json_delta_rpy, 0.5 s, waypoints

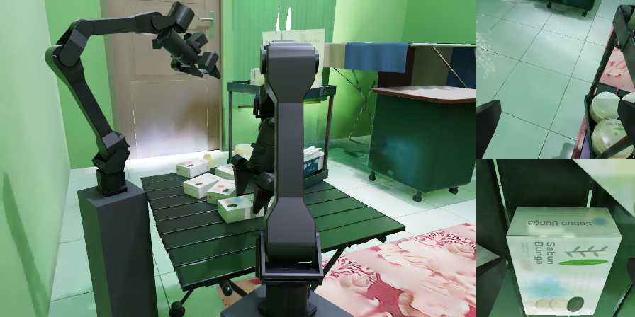R 179 -45 34, -32 12 -94, -33 -94 0, 86. L 353 311 297, 80 0 -60, 1 -100 1, 85. Camera -328 -551 373, 65 69 -31, 73 -69 0

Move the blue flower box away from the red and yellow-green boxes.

{"right": {"position": {"x": -2.0, "y": 1.7, "z": -8.6}, "rotation": {"roll": -0.3, "pitch": 0.1, "yaw": -0.8}, "grip": 0.94}, "left": {"position": {"x": 0.0, "y": -0.1, "z": 0.3}, "rotation": {"roll": -0.1, "pitch": 0.0, "yaw": 0.0}}}
